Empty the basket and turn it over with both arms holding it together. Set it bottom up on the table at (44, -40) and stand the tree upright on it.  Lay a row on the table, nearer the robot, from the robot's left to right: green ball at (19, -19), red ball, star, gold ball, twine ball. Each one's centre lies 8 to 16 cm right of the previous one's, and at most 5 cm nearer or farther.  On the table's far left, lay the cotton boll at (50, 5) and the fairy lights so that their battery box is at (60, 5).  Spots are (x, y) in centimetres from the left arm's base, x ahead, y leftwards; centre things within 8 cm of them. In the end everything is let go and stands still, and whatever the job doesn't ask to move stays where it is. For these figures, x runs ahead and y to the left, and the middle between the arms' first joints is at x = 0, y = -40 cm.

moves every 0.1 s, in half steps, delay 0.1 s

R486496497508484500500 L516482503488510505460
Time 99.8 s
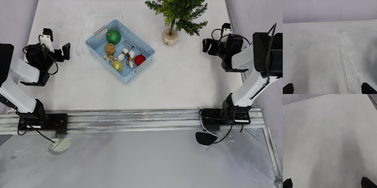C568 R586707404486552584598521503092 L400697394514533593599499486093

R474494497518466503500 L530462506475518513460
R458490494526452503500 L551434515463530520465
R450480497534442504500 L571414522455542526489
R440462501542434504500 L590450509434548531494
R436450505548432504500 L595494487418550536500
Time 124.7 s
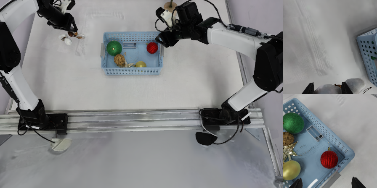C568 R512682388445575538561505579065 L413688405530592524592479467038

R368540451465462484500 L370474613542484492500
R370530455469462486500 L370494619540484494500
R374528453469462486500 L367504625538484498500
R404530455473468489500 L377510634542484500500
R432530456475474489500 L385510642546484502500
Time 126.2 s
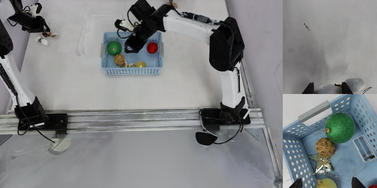C568 R482689379448585504538519591065 L374707422524590536597479488038

L489460550526500503500
R500496502 L492472534518498503500
R500496504 L493480522512498503500
R500498504 L495486514508498502500
R500498504 L498488508
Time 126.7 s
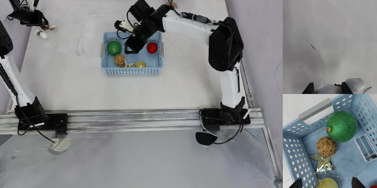C568 R482689378448585504538519591065 L372703428523587544597481486038

L498492504
L500492500
L500494498
L500494498
L500494498
L500494498
L500496498
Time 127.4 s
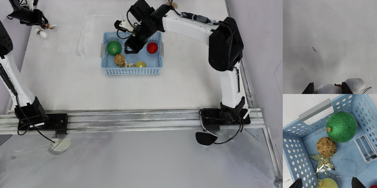C568 R482689378448585504538519591065 L372702429523586546597481486038

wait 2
L500504498
L500504498
L500504498
R484516499498508500500 L500522498
R468532498494516500500 L500542498
R450554497492524500500 L500552498
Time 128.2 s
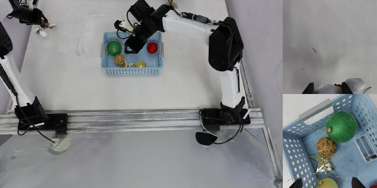C568 R481690379448585504539519590065 L372701429522586547597482486038

R440572495488532499500 L500562496
R444570497490532499500 L503568490
R452566504494528502500 L501570490
R459554514498520504500 L501574490492500500500
R465548516502516506500 L501574490492500498500
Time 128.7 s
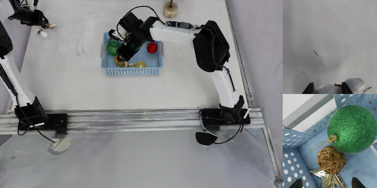C568 R472704376451587505549523584065 L372704430522584549598483486038

R473536515502512504500 L503572488492500498500
R478530509502508504500 L503572484490500497500
R480526505502506502500 L503570484488500497500
R480526505502506502500 L503564484488500497500
R482524503500506502500 L503564484488500497500
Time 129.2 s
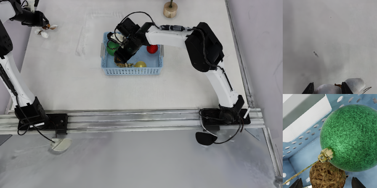C568 R469711378450586507551523583065 L372705431522584550598484485038

R484522503500506502500 L503562484488500497500
R486518503500506502500 L503558484488500497500
R486516503500506502500 L503540488490500497500
R486518501 L500512496
R486516501 L498494502
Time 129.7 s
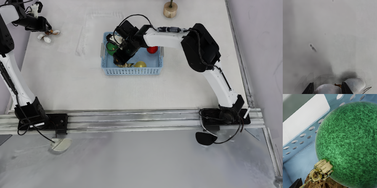C568 R468714379450586507551523583065 L372713429523586546597481486038

R490512499 L500494500
R490506499 L498494500
R492502500 L498494500
R494502500 L500496500
R494504500 L500496500
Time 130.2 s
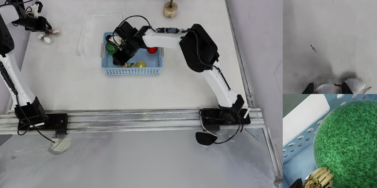C568 R467715379450586507551524583065 L372713429523586546597481486038

R496504498 L500496500
R498506498500502500494 L500496500500500502518
R500504500500502500494 L500496500502500502518
R502504500500500500488 L500496500502500500514
R504506500500500498488 L500496500
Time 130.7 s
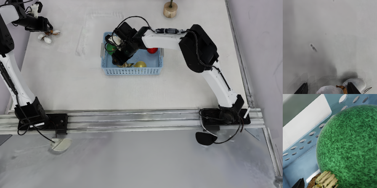C568 R466715379449586508553524582058 L372713429523586546597481487054

R504506498500500498488 L500496500
R504506498500500498488 L500496500
R504504498500500498488 L500496500
R504504496498500498489 L500496500
R504504498498500498490 L500496502
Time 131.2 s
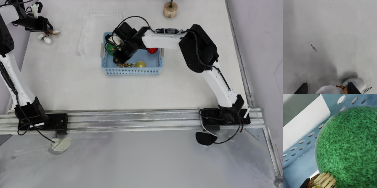C568 R466715379449586509553523582043 L372714428523586545597481487054

R504504496498500498494 L500494502
R504504496498500498494 L500494504
R504504496498500498494 L500494502
R504504496498500498504 L500494502
R504504496 L500494502
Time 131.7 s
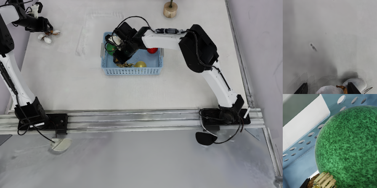C568 R466715379449586509553523582043 L372714428523586546597482487054

R504504498 L500494502
R502504498 L502494502
R502504498 L502494502
R502502498 L502494502
L502494502
L502494502
L502494502
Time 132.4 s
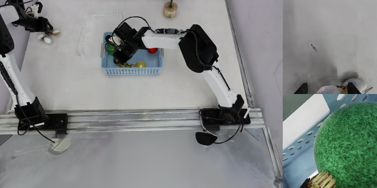C568 R466716379450586508553523581043 L372714428523586546597482487054

L502496502
hold
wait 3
R506474502 L496476492
R512450503 L491450484
R526404505 L486408467
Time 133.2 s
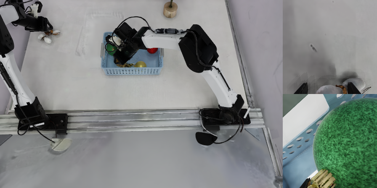C568 R467716378451587507554523581043 L372711428523586547597481486054

R536356510 L482378453
R543312516504498506500 L501382446496506504500
R543276520507498512500 L523400447494512508500
R551292515509498514500 L569440443489524517500
R562332497507496510500 L603474439485534525500
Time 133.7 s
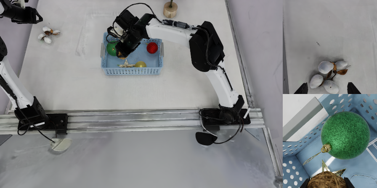C568 R473694381452588508556523580043 L371688421521584550598484485054

R588394470504498506500 L640496435482544535500
R605438453502500504500 L654510424480546543500
R634468435502502504500 L650518422482546547536
R637462437507504510500 L642518423483544551536
R635454445513504519500 L634520427485542553523
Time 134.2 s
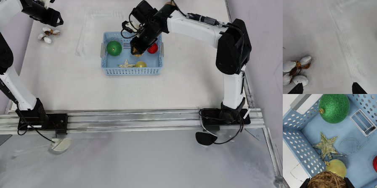C568 R493687371458590505559523577043 L402683412520589541590500457078

R633452451517506521500 L630522431485542555500
R631460451517504521500 L628524432485540555500
R631470445513504517500 L627518438489540556500
R633480443511504515500 L629516451491538556500
R635486439511502513500 L629530453489536558500
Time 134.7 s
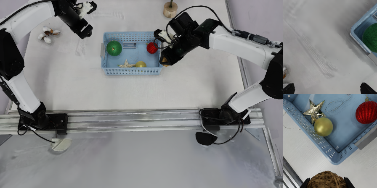C568 R525682358454588512565523572043 L439680399509593535567520429090

R636498433508502508500 L619540452487534557500
R632510429504500506500 L607542451489532558500
R603538437 L572536462491522550500
R577566446500492502500 L544530470494516544500
R540602460498488502500 L503528484494506536500
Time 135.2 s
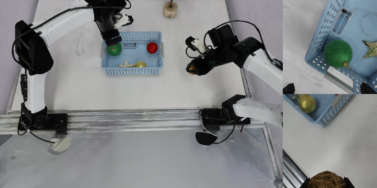C568 R551685348453586520571523567043 L467683390498595532541530414090

R515622475500486504500 L480526493494500530500
R498606494506488506500 L472528499497496526500
R487578513513490511500 L476528501497496522500
R479532527519492513500 L480528503499496520500
R479508527519494513500 L482528505499496518500
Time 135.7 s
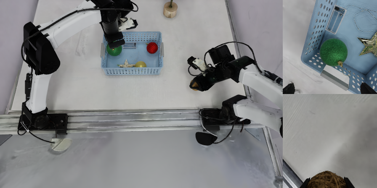C568 R555706341456589512569525568043 L466683389493595531539531413090

R483494523517494513500 L484526503499498516500
R487492517513494511500 L488516501499498510500
R489496511511494511500 L494504502
R490496505510494509500 L498496502
R492496506508496506500
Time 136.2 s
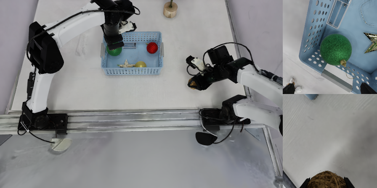C568 R553706343453587515568524569043 L464687390485594530538533414090

R494496504506496504500 L502496500
R496498504 L504496500
L502498500
L502498500
R502502498
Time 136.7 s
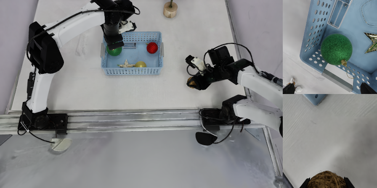C568 R552705344451585517565524572043 L464686390485594530538534414090

R502502498
R502502498
R502502498
R502502498
R502502498
R502502498
R502520498 L504516502492514498500
R502538498 L506532508484526495500
R502550500 L507548510478536493500
R498548506 L505564512476540493500
R495534514508502504500 L503586510480532497500
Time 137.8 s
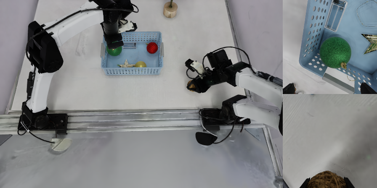C568 R554713342453587513566526570043 L464688391492596526530528409090

R491522518510500505500 L506596508486524499500
R491512520512500507500 L510598507490516501500
R491504520510500505500 L510574505494512500500
R493502514508500504500 L508562506496508500500
R495498512506500502500 L504552506496506500500
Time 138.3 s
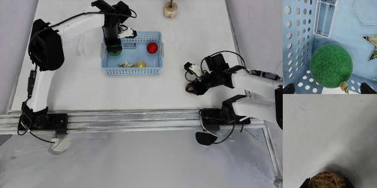C568 R553717343451586515566525571043 L465700392494597522523523405090

R498500508 L502552506496506500500
R498500506 L498554504494506502500
R498498504 L496556500494506502500
L496552500494504502500
L496550498494504502500
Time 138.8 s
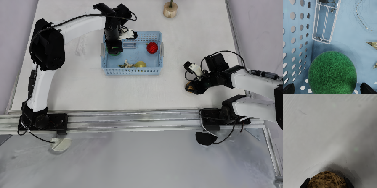C568 R553717344451586516566525571043 L465705394495597523522524405090

L498548500494504502500
L496546498494504504500
L494542496494504504500
L492538494494504504500
L492532494494504504500
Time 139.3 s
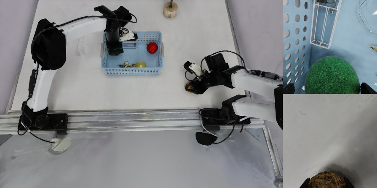C568 R553716344451586516566525571043 L465707394495597523522524405090

L494530496494504504500
L494528496494504504500
L494528496494504504500
R502502500500502500523 L494524496494504502494
R502502502500502500523 L496518496496502502494
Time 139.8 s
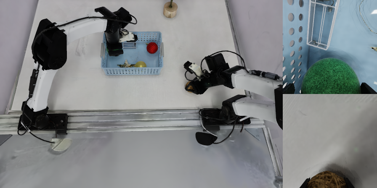C568 R553716344451585516566524571048 L465710394495597522521523405089

R502502502500500500517 L498508496498502500488
R500498504 L500502498500502500488
L500500498500500500488
L500500498500500500488
L498504496498500500488
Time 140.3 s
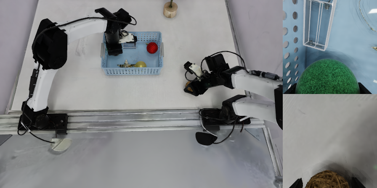C568 R553717344451586516566525571065 L465711394495598522520522405076

L498504496498500500488
L498504496498500500494
L498504496498500500494
R498498502 L500502496498500500494
R498496502 L498502496498500500504
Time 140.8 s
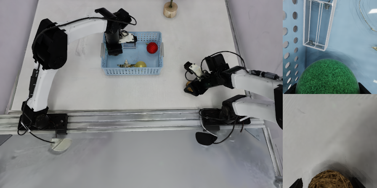C568 R553717344451586516566524571065 L465711394495598522520522405076

R498496502 L498502496
R498496502 L498502496
R498496502 L500502496
R498496502 L498502496
R498496502
R498496502 L500502496
R498496502 L498502496
L498502496
L498502496
L498502496
L500502496
L500502496
L498502496
L498502496
R508478494 L502478494500500500500
R516454493 L509454490502500498500
R529410485 L515408485504500496500
R541382472 L523360483508500492500
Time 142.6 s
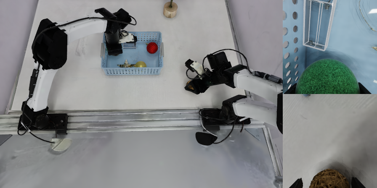C568 R554709347450584522567522571065 L464710394495598521520522404076

R546380456488496495500 L531318482513500489500
R545394442480494493500 L539288484519498485500
R519432443470496490500 L522304469517498485500
R494460454462500490500 L498334454513496489500
R449490481457512488509 L462388424506498496500
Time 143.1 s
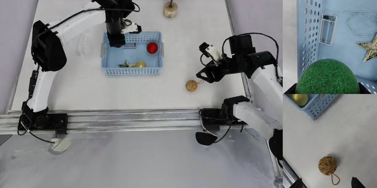C568 R559683346450583525567519572065 L470687391500597525519525405076

R421508512453526484509 L443422405504500500500
R394522543449540475506 L424448380502502502500
R380522572455554474500 L422454374506504498500
R367518591461562472500 L424456376508504494500
R363516593463564472500 L426458378510504493500
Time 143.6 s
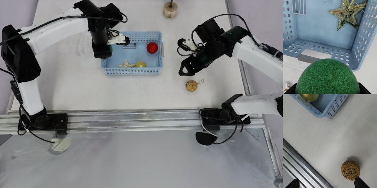C568 R537685351463593500576530557073 L454683366494598518514519403076

R363512589465564474500 L430466384510504493500
R368516579461562472500 L430478386508504494500
R385524558458556468500 L443502407508502494500
R400526543456550466500 L454524430508500496500
R437524519462540468500 L476558463508496496500
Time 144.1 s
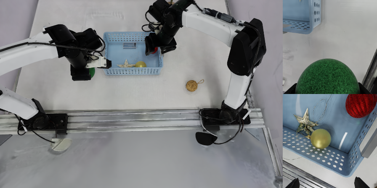C568 R505686372471595492592530526073 L438685342495598518507518402076

R468522500465532470500 L493584486510496495500
R503518476473522475500 L508578504512494491500
R516512471479516481500 L521562517515494489500
R520514467485510483500 L531522526517496485500
R515514473487506487500 L533500526515496487500
